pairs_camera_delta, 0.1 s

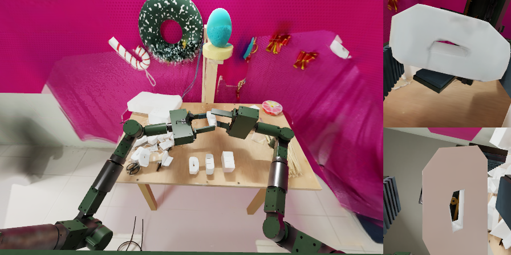R 86 -41 654, -97 -23 10, -4 52 85, 66. L 70 -24 663, 98 -15 13, 20 70 -68, 69. Base. Head 0 46. Camera 608, 0 -70 -72

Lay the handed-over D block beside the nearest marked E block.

R: position x=+1 y=+0 z=+0 grip=-36 | L: grip=-4 | base forward=+0 left=+0 turn_left=+0.0
